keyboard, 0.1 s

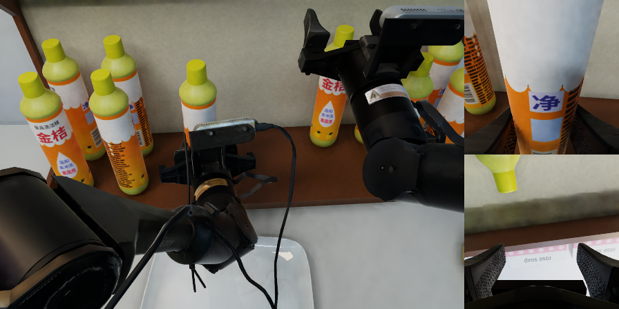R 137 239 457, -12 -19 98, -99 -10 -14, 82. L -56 448 453, -20 22 95, 98 2 20, 43. Camera 550, -1 72 69, 100 1 0

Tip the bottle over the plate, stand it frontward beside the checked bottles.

R> a8 r10 s19 i1 q6 l1 L> d12 s8 i2 e7 x43
